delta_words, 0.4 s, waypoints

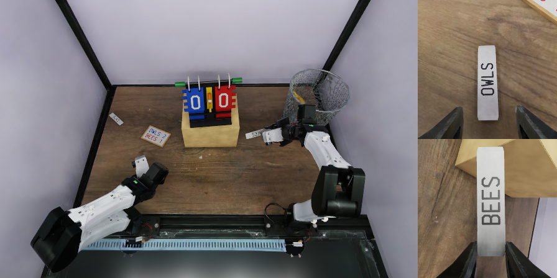R 239 807 525, -54 68 49, -22 -68 70, 24. L -280 911 377, -29 72 63, 92 2 40, 43. Camera 959, -1 86 52, 100 1 0

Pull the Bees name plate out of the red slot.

R left 30 down 50 near 30 tipnear 22 ccw 5 tipright 6 close 3 L left 1 down 1 near 1 tipaway 0 open 1
